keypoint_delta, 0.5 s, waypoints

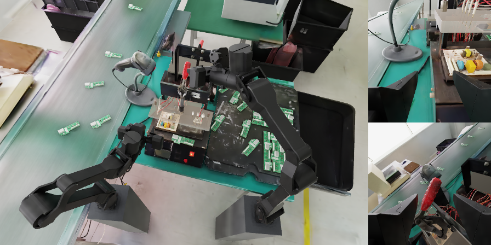R 49 555 519, -71 37 60, 71 42 57, 50. L -141 829 448, 25 37 89, 96 0 -27, 50. Camera 942, 2 87 50, 100 -2 0

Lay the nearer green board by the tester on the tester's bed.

R500500500497498498503502503 L583510440563503434596503479
